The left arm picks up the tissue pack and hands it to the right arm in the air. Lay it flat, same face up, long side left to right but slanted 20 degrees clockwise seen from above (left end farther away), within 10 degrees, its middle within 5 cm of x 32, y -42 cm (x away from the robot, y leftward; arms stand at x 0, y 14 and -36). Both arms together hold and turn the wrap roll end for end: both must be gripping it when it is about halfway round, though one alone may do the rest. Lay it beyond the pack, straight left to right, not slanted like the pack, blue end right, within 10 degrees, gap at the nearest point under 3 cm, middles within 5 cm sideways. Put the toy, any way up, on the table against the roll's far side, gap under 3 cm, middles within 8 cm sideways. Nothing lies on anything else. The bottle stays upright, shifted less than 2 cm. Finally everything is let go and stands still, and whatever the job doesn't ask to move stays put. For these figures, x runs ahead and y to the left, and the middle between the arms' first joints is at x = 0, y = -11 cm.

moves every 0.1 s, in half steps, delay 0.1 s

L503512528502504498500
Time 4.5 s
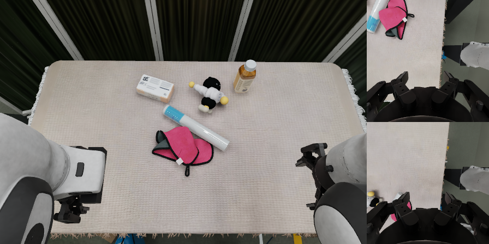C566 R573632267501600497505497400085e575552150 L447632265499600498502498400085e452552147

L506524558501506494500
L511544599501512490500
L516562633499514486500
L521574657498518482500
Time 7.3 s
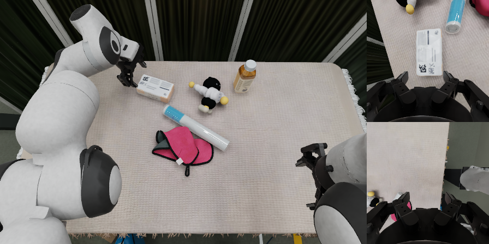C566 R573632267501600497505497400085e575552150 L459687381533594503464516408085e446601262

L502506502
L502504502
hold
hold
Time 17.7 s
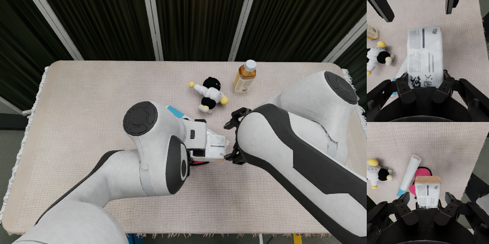C566 R533653299461592502494500400085e574543193 L509668301532594513492516402072e458545202

R480554498
R480556500
R482552504
R482548504
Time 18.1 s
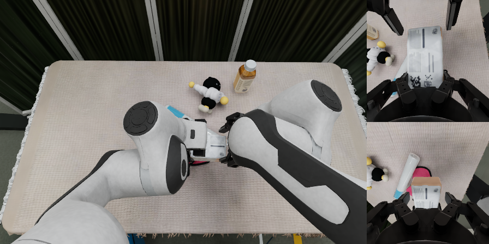C566 R530660299461592501496499400085e572543197 L509668301532594513492516402072e458545202

R486538501
R488534501
R488532501
R488530501
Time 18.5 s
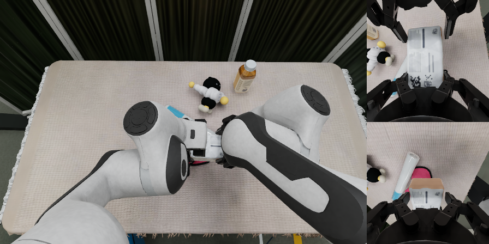C566 R528664299461592501496499400085e571544200 L509668301532594513492516402072e458545202

R490532501
R490532501
R490532499
R490528499
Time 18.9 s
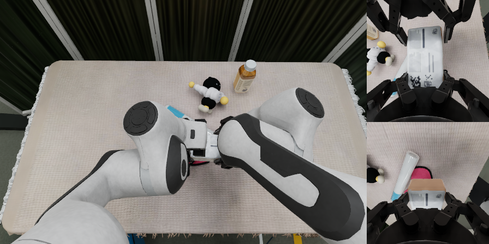C566 R527666299461592501496499400085e571544202 L509668301532594513492516402071e458545202

R492522499
R494518501
R496514500
R496512500
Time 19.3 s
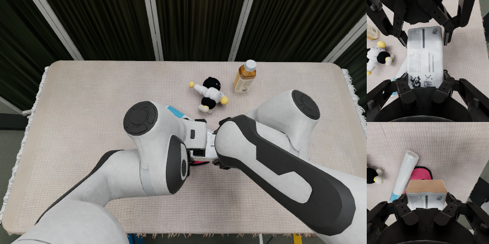C566 R527668299461592501496499400085e570545203 L509668301532594513492516402071e458545202

R496512500502500498460
R496512500502500498460
R496512498500500498460
R498512496500500498460 L502496500
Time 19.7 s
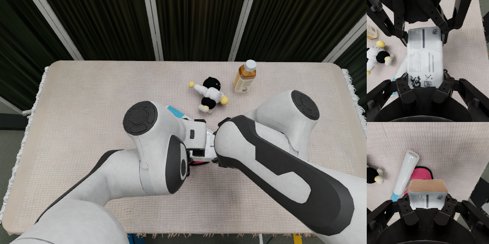C566 R527668299461592502496500400070e570545203 L508669301531594512492515401071e458545202

R498512496500500498460 L504496500
R498510496500500498460 L504494500
R500510498498500498460 L504494500
R500508498 L504494500
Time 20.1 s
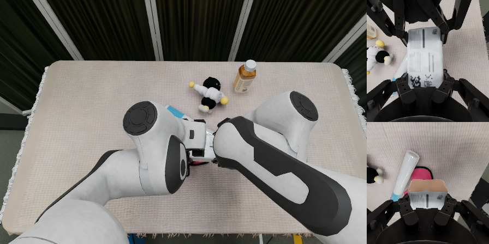C566 R527668299461592502496500400070e570545203 L508669301531594512492515401071e458545202

R500508498 L504494500
R500508498 L504494500
R500508498 L504494500
R500508498 L504494500
R498506498 L504494500
R498506498 L504494500
R498506498 L504494500
R498506498 L504494500
R498506498 L504494500
R498506496 L504494500
R498506496 L504496500
R498506496 L504496500502498498514
R498506496 L504496500500498498514
R498506496 L504496500500500498514
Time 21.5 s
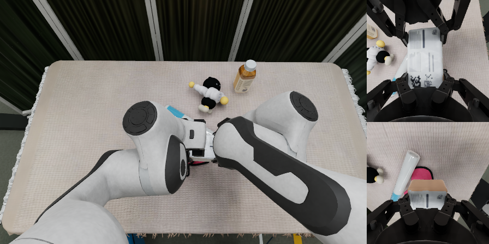C566 R527669299461592502497501400070e570545204 L509668301532594513493516402081e458545201

R498506496 L502500500500500500508
R498502496 L494510499
R498496498 L488520499
R498490500 L486524499
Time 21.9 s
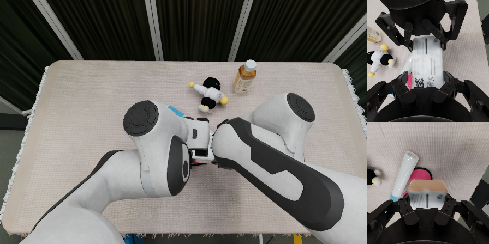C566 R527671299462592501496499400070e569545205 L510665301533593514492517402085e458545200

R500488502 L486524499
R500488502 L488522499
R502488504 L490520499
R502490502 L494514501
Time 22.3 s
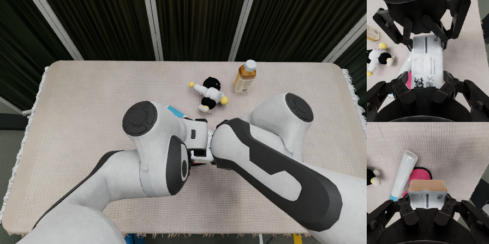C566 R526670299462592501496499400070e569545205 L509667301532594512493515401085e458545201

R502490502 L496506502
R504492500
R504494500 L496480502
R504496498 L492466501
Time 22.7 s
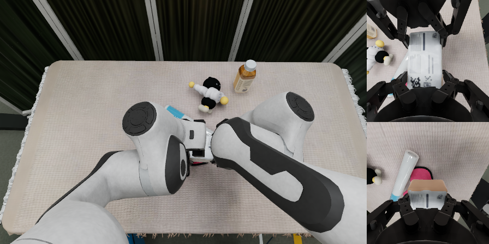C566 R526669299462592501496500400070e570545204 L508669301532594512493515401085e458545201

R528498497 L486444498
R554500496 L479424492500504502500
R593506488 L488418501499510506500
R624510479500502500490 L499422510497516512500
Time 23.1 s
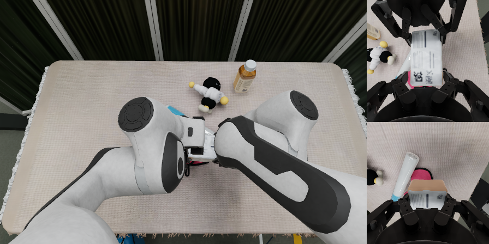C566 R530669300462593501495499400070e571545203 L507662301531594512491516402085e457545199

R642520457502504502490 L518450522498522516500
R648526438502508502490 L536480532496526519500
R642532418504512502490 L549508541494528521500
R635536407504514502490 L557528548492528521500
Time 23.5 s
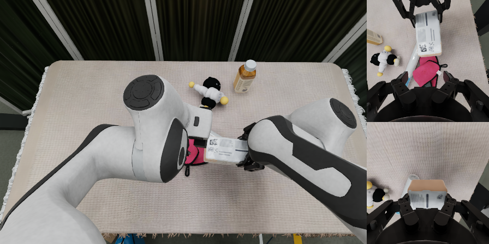C566 R555673293462592502488498401070e575544198 L509656306522597508475514404085e458545201

R630538402506516501490 L562538554492528521500
R629540404508518499490 L564540558492528521500
R631542406508520499490 L567538559492528521500
R631544408508520497490 L567534559492528521500
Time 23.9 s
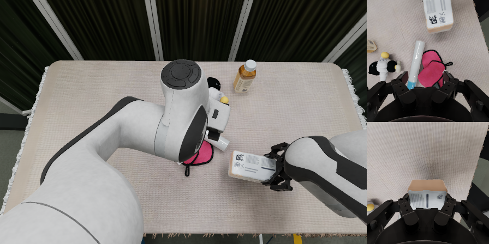C566 R572678281461592505479497402070e579543192 L515661312514599504461509408085e461549212

R629546410508518497490 L564538558492526521500
R627548412508518497490 L562544556494526521500
R605560428508514495490 L553556547496520517500
R584570443508510495490 L544566540496516515500
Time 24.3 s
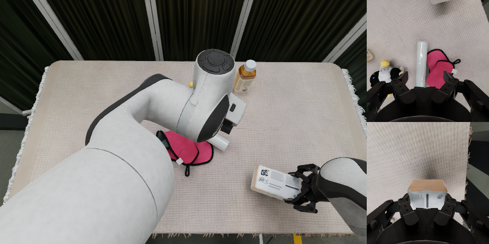C566 R592685267462592512467498406070e582543189 L524669320503600501448502415085e467556225

R553578464506504495490 L531562527495510509500
R532584479503502494490 L520552518497506506500
R521578490499500492490 L511528513
R517568494497498492490 L509508511
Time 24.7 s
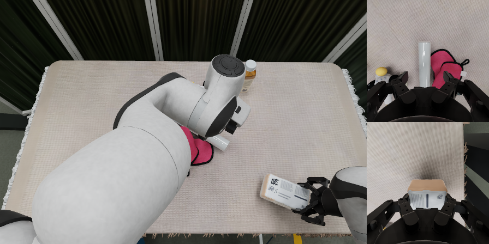C566 R595693263461591515464500407070e583544194 L525677321501600498445499417085e469560231

R518548500499496492490 L511494509
R521534504501498492490 L511490507
R521522504501498492490 L511492505
R518518502501500492490 L508494503
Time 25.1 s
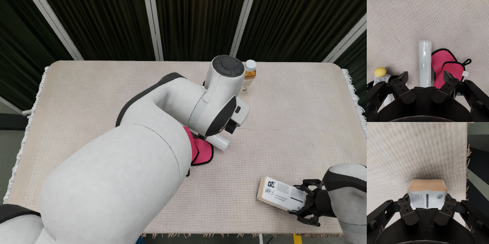C566 R595697263461591513465499406070e583545202 L526677322501600499445499417085e470561232

R518516502501500494490 L508496501
R516516500501500494490 L504498500
R514514499
R510512499
